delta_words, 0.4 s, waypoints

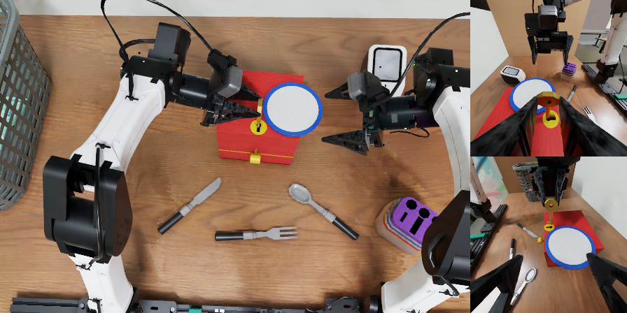R 174 663 323, -90 42 12, 14 2 99, 90. L 30 657 347, 96 25 -12, -12 -1 -99, 31. Camera 893, -1 94 35, 100 1 0

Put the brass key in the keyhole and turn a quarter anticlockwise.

R tipaway 0 open 1 L right 1 down 5 near 3 tipnear 1 cw 1 tipright 1 close 31
